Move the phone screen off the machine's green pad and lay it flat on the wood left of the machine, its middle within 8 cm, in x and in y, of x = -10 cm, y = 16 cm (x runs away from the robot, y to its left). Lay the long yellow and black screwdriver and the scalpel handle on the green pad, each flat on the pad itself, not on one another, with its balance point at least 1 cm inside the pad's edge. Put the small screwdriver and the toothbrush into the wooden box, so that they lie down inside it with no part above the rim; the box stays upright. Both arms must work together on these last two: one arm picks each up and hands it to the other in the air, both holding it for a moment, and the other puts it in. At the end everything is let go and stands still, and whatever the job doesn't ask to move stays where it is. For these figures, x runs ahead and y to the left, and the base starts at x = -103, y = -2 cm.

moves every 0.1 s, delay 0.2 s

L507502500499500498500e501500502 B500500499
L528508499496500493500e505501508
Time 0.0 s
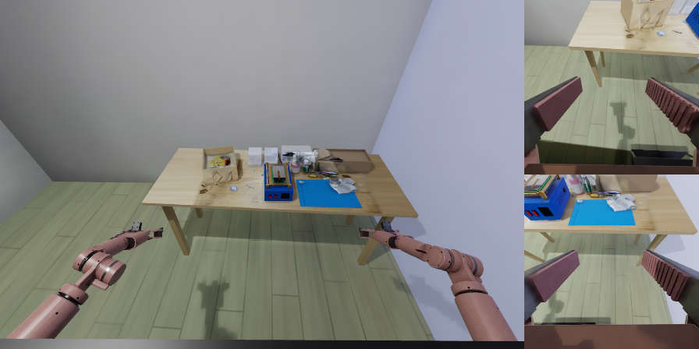C540 R611685381499567574600502499082e614630254 L385685381497566575600501502082e383629253 E500539

R498500500 L556512498492500487500e511501516
L582513495488500482500e516501524
L604510489485501479500e521499531
L619504478481503479500e526497536
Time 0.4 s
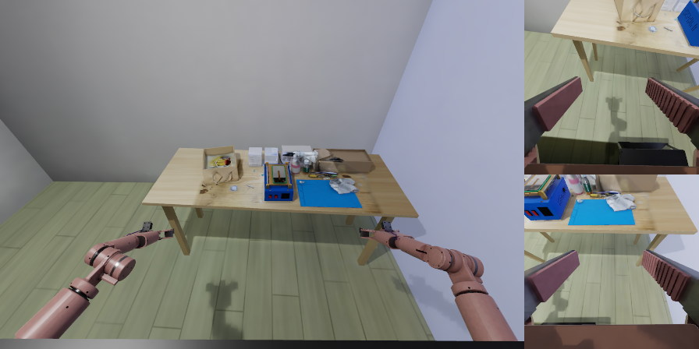C540 R611685381499567574600502499082e614630254 L405689379509574567599484504082e387629260 E500539

L626496465478505482500e530493540
L625487452476507487500e533489542
L614479439476509492500e535485543
L594473431478510498500e535481540
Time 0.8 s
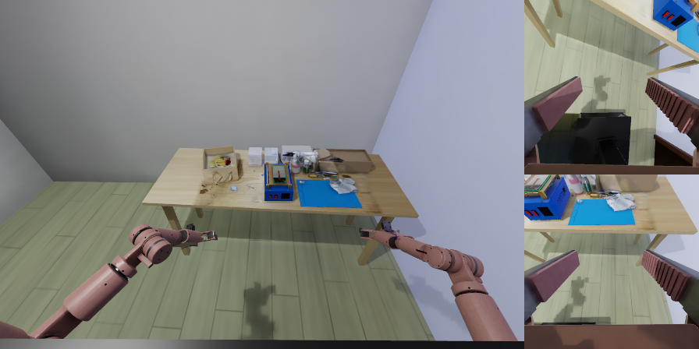C540 R611685381499567574600502499082e614630254 L457689364533586539592461509082e399626275 E500539

L570472428480511505500e536477537
L546472431484511511500e536474534
L524473439489509516500e533473529
L506476450494508518500e530473524
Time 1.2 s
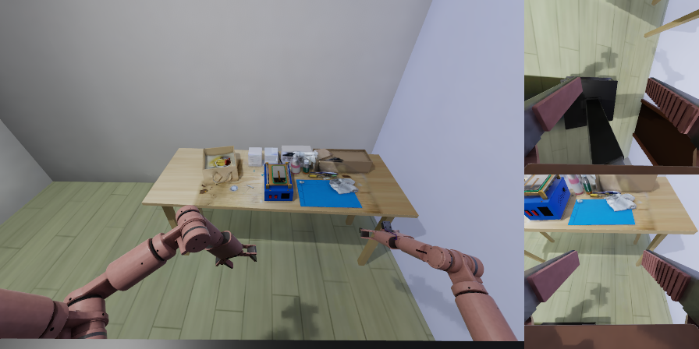C540 R611685381499567574600502499082e614630254 L488678334531595506595469507082e413617290 E500539

L494478464498506517500e525476519
L488481476500504515500e520479514
L488486485501503512500e516484509
L493492492501502507500e509490505
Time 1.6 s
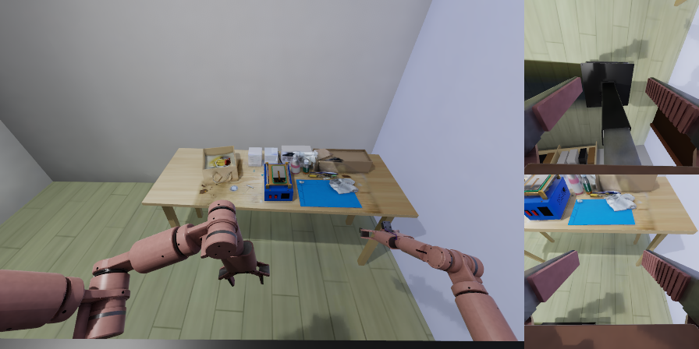C540 R611685381499567574600502499082e614630254 L487669317506600499600494501082e424608298 E500539

L497497497501501503500e504496502
hold
L499501498
L499501498
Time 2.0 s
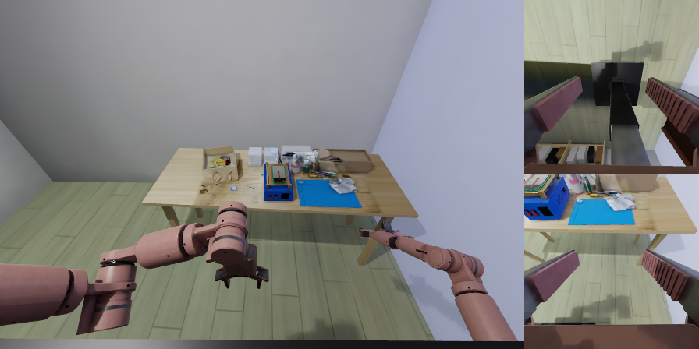C540 R611685381499567574600502499082e611630254 L485666316500600500600500499082e427605300 E500539

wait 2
R493500492497508503500
R487499483493515507500
R476496473490524511500
R471494466488531513500
R465493464487532515500
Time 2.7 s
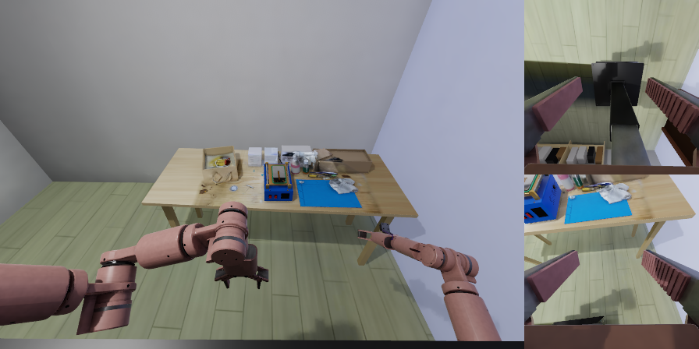C540 R607685373509575566597509476082e595628255 L485666315500600500600500499082e427605300 E500539

R466494463486533516500
R465494463486533515500
R464493463487532515500e463473517
R465493464487532515500e479480516
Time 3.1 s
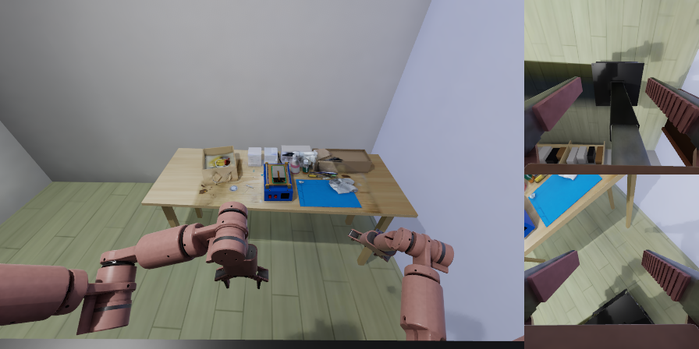C540 R593683357518589541569518430082e564618260 L485666315500600500600500499082e427605300 E500539

R483495482493518507500e493492511 Le500500500
R480496481492518508500
R488498484494514506500e498496508 Le500500500
R480495481493517509500e498496509
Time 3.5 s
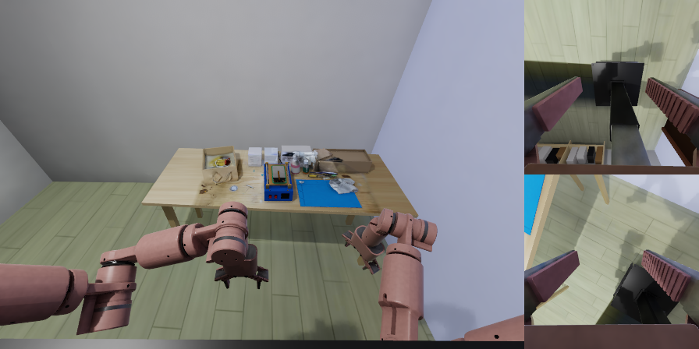C540 R583681344515597520535513407082e555611266 L485666315500600500600500499082e427605300 E500539

R488498484494514506500e502500507 Le500500500
R482496482493518508500
R481497476491522509500
R480496479492518508500e501499506
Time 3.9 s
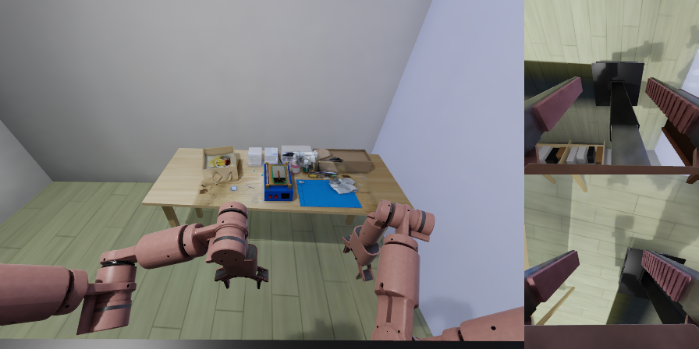C540 R576680336507599508510507401082e554609269 L485666315500600500600500499082e427605300 E500539

R489498489496509504500e507506502
hold
hold
hold
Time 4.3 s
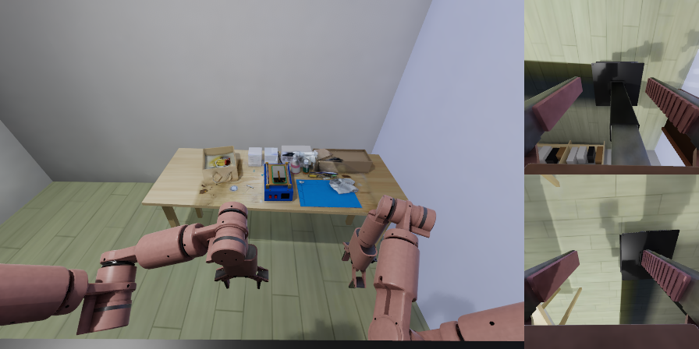C540 R570679331500600500494500400082e554608271 L485666315500600500600500499082e427605301 E500539

B505499500
B510498500
B515497500
B518497500
B519496500
B519496500
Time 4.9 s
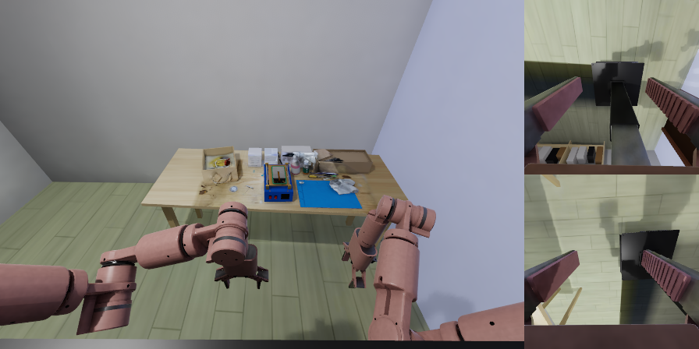C540 R571679332500600500494500400082e554608272 L485666317500600500600500499082e427605302 E500539

B519496500
B519496500
B519496500
B519496500
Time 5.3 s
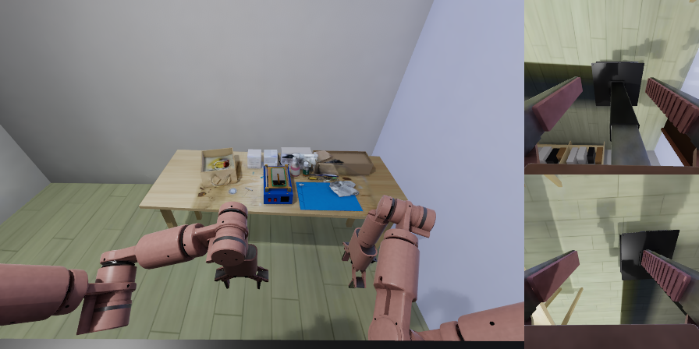C539 R573677334500600500494500400082e557606273 L488664318500600500600500499082e430602303 E500539

B519496500
B519496500
B519496500
B519496500
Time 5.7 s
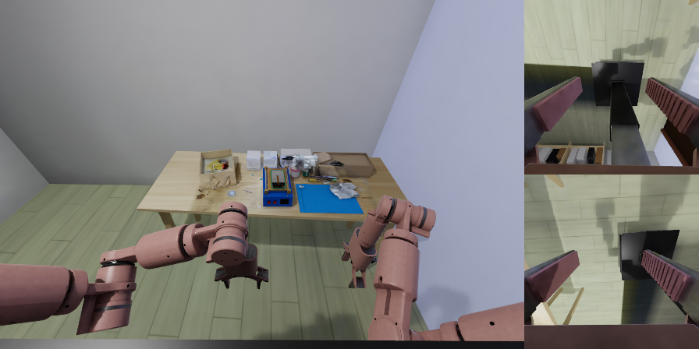C540 R572678333500600500494500400082e555607273 L487665318500600500600500499082e429603303 E500539

B519496500
B519496500
B519496500
B519496500
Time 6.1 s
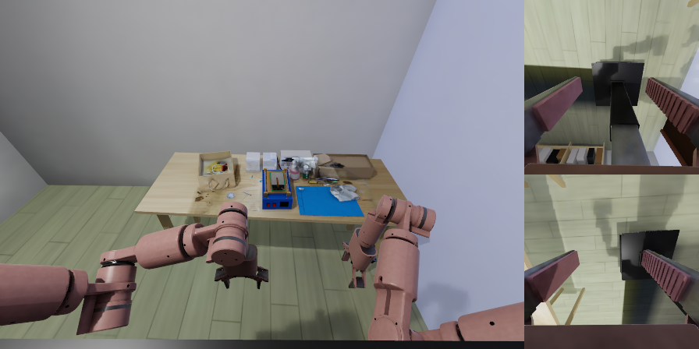C540 R573677333500600500494500400082e557606273 L488664318500600500600500499082e430602302 E500539

B519496500
B519496500
B519496500
B519496500
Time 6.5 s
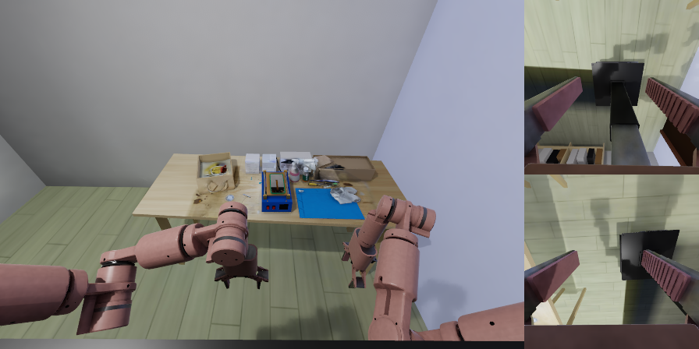C539 R570677333500600500493500400082e553606273 L485664318500600500600500498082e426602303 E500539

B519496500
B519496500
B518496500
B518496500
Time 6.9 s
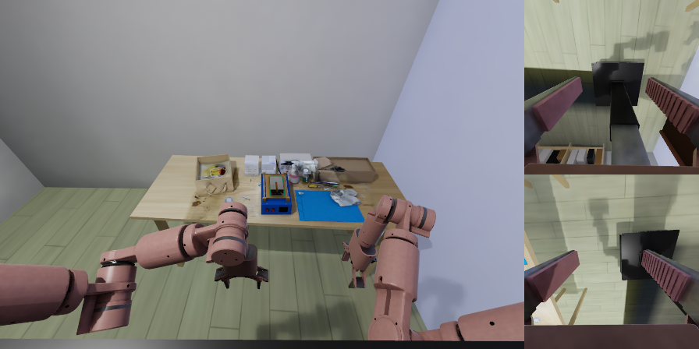C540 R568676337500600500494500400082e552606276 L483664321500600500600500499082e425602305 E500539

B518496500
B519496500
B519496500
B519495500
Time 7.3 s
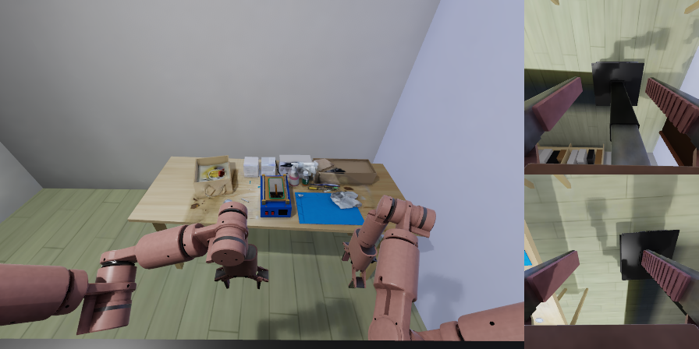C540 R570678332500600500493500400082e553608272 L484666317500600500600500498082e426604302 E500539

B519495500
B519496500
B519496500
B519496500
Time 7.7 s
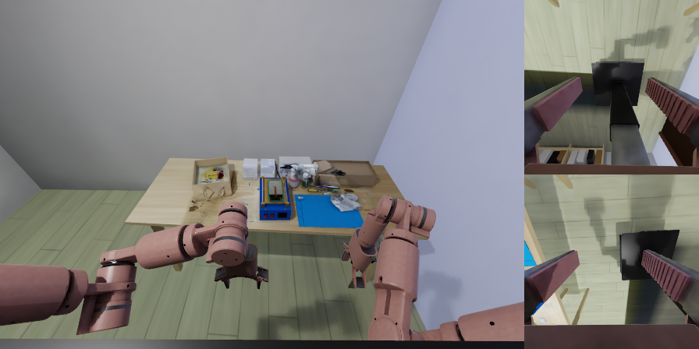C540 R572680331500600500493500400082e555609271 L487667316500600500600500498082e428605302 E500539

B519496500
B519496500
B519496500
B519496500
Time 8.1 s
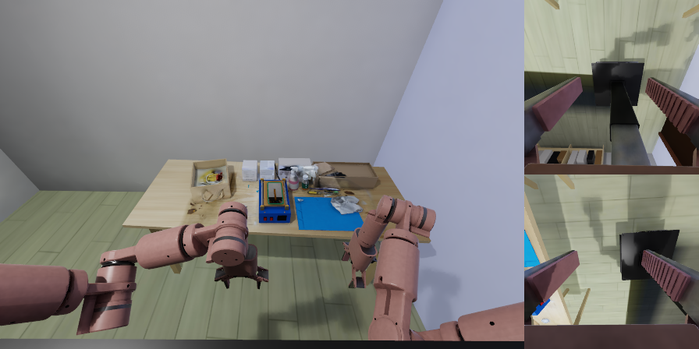C540 R575680331500600500494500400082e558609271 L490667315500600500600500498082e431605300 E500539

B519496500
B519496500
B519496500
B519496500
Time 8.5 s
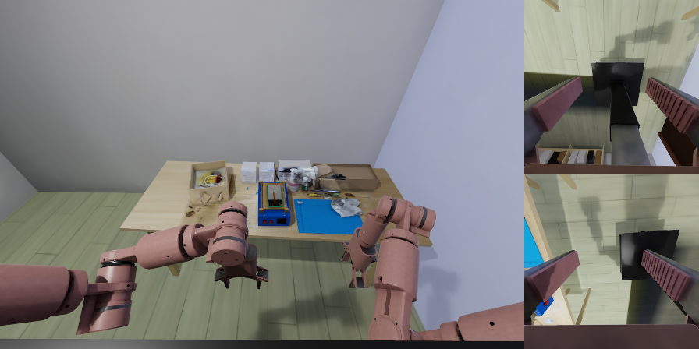C540 R571675332500600500494500400082e554605272 L486663317500600500600500499082e428601302 E500539

B519496500
B519496500
B519496500
B519496500
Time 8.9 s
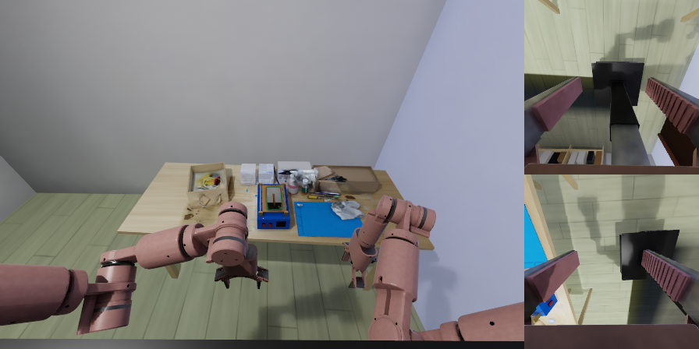C540 R573679334500600500493500400082e555609274 L487667319500600500600500498082e429605304 E500539

B519496500
B519496500
B519496500
B519496500
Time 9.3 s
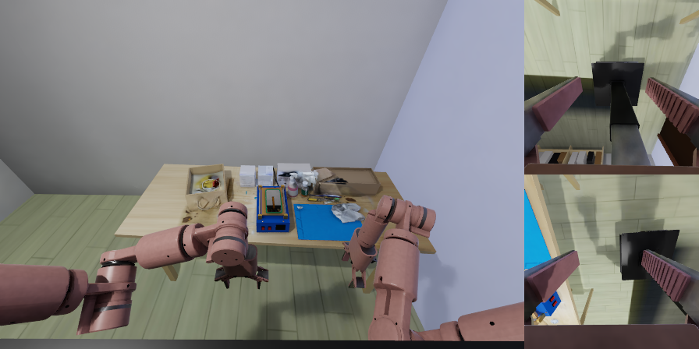C540 R573678333500600500494500400082e556608273 L488666318500600500600500499082e430604303 E500539

B519496500
B519495500
B519495500
B519495500
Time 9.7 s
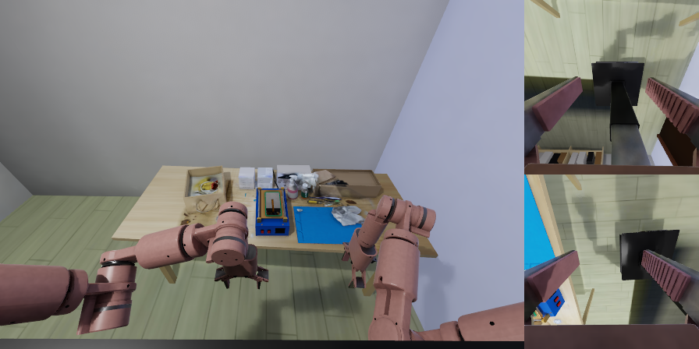C540 R572675332500600500493500400082e555604272 L486662317500600500600500498082e428600302 E500539

B519496500
B519496500
B519496500
B519496500
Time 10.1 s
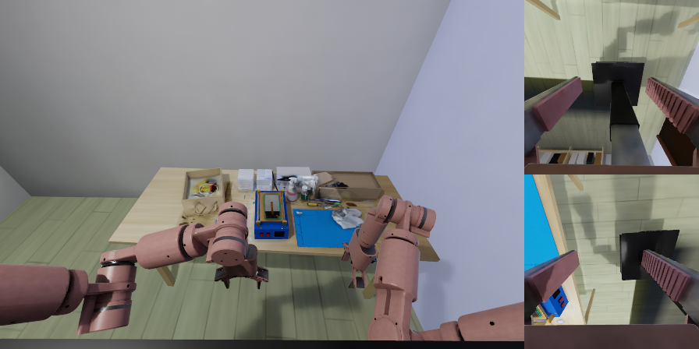C539 R569679335500600500495500400082e553608275 L484666319500600500600500500082e426604303 E500539

B519496500
B519496500
B519496500
B519496500
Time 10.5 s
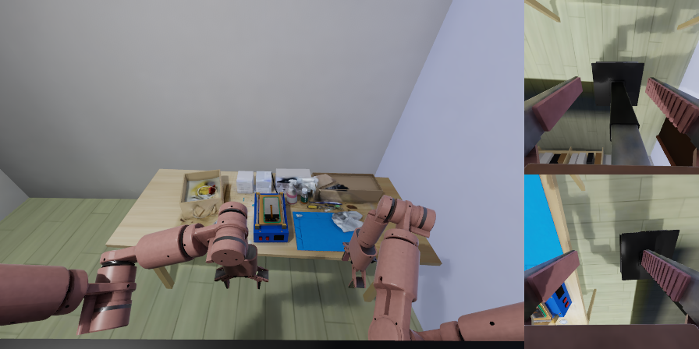C539 R568674336500600500493500400082e550603276 L482661321500600500600500498082e424599307 E500539

B519496500
B519496500
B519496500
B519496500
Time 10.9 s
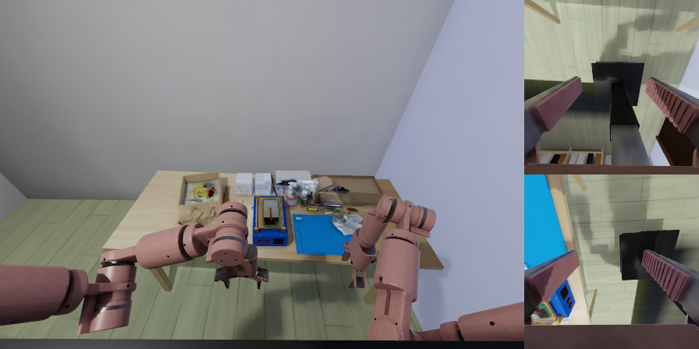C540 R571676333500600500494500400082e554605273 L486664318500600500600500499082e427602303 E500539

B519496500
B519496500
B519496500
B519496500
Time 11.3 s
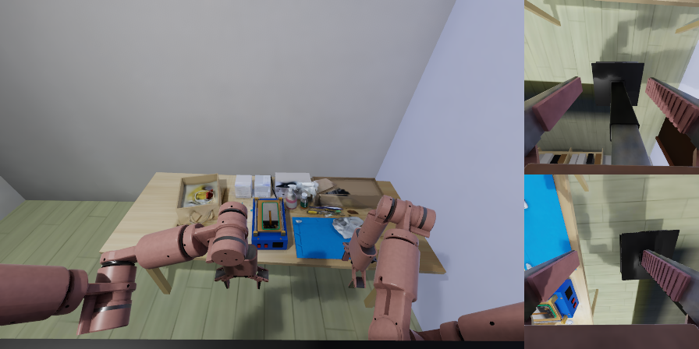C540 R572678334500600500495500400082e555607273 L486665317500600500600500500082e428603302 E500539

B518496500
B518496500
B518496500
B519496500
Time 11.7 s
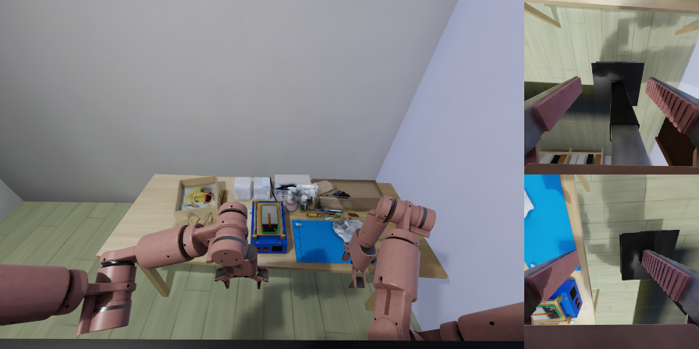C539 R571676333500600500494500400082e555606272 L486664317500600500600500499082e428602302 E500539

B519496500
B519496500
B519496500
B519496500
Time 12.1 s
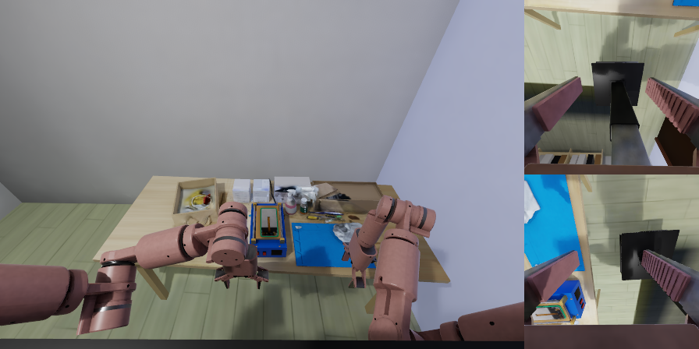C540 R576677336500600500494500400082e559607276 L491665321500600500600500499082e432603305 E500539

B519496500
B519496500
B519496500
B519496500
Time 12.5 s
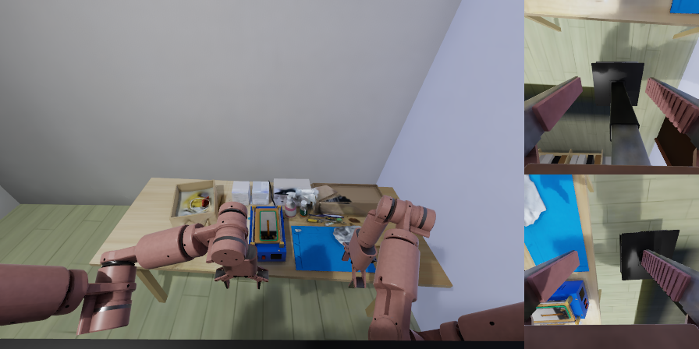C540 R570678332500600500494500400082e554607272 L485665316500600500600500499082e427604301 E500539

B519496500
B519496500
B519495500
B519495500
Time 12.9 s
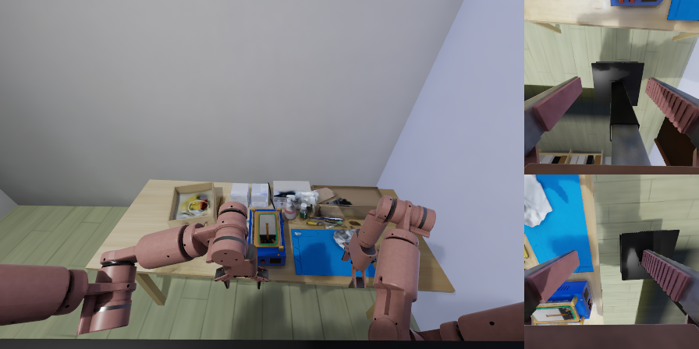C539 R572675335500600500493500400082e555605275 L487663320500600500600500498082e429601305 E500539

B519496500
B519496500
B519496500
B519496500
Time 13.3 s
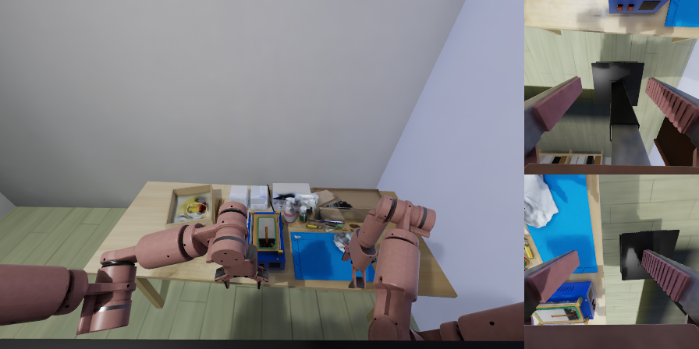C540 R572677332500600500493500400082e555607272 L487665317500600500600500498082e428603302 E500539

B519496500
B519496500
B519496500
B519496500
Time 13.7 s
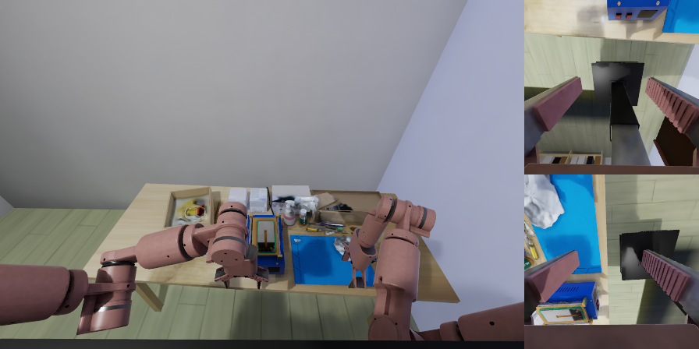C540 R569678332500600500493500400082e551607272 L483665317500600500600500498082e425604302 E500539

B519496500
B519496500
B519496500
B519496500
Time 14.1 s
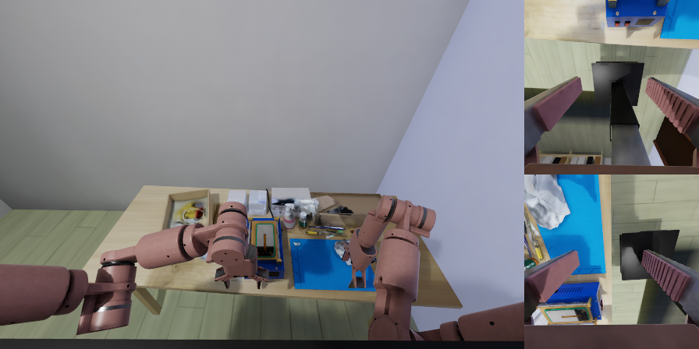C540 R571678332500600500493500400082e553607272 L485665318500600500600500498082e427603303 E500539

B519496500
B519496500
B519496500
B519496500
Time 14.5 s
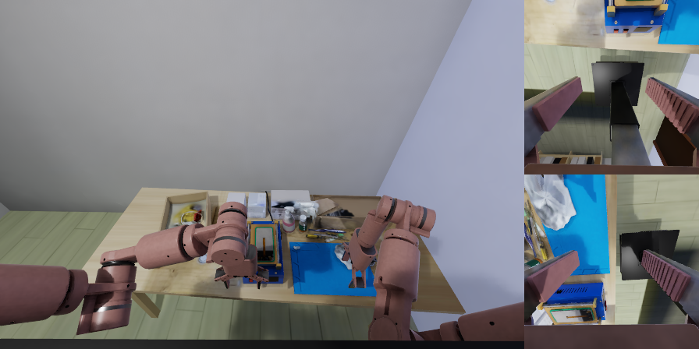C539 R570677334500600500492500400082e553606274 L485664319500600500600500497082e426602305 E500539

B519496500
B519496500
B518496500
B518496500
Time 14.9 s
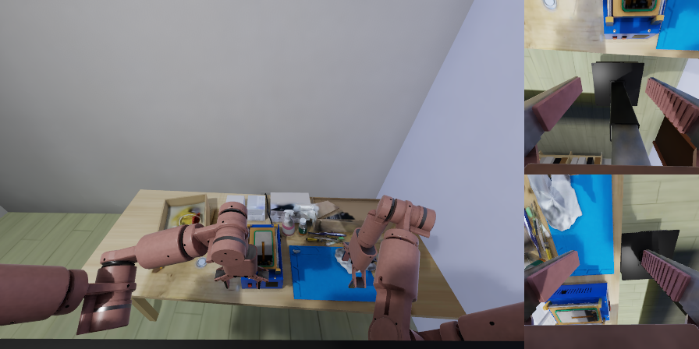C540 R571676333500600500492500400082e553606273 L485664318500600500600500497082e427602304 E500539

B518496500
B519496500
B519495500
B519495500
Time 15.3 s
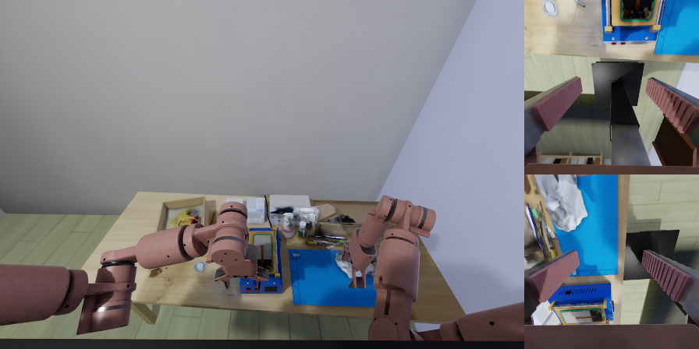C539 R574678333500600500493500400082e557608273 L488666318500600500600500498082e430604304 E500539

B519495500
B519496500
B519496500
B519496500
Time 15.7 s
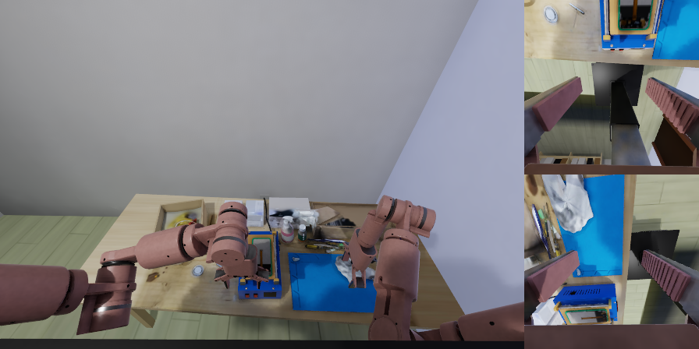C539 R569679335500600500493500400082e552608275 L484667321500600500600500498082e426605306 E500539

B519496500
B519496500
B519496500
B519496500
